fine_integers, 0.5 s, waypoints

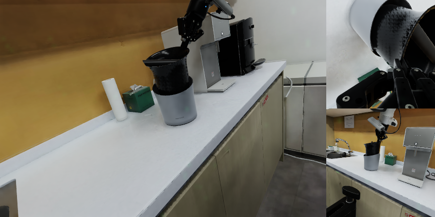R 621 -79 278, 34 47 -82, 8 85 52, 8. Camera 195 456 291, 73 -60 -34, -68 -69 -25
62092,-7901,27822,2405,27230,7441,788

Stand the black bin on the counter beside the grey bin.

61546,-8726,36285,2402,27214,7458,0
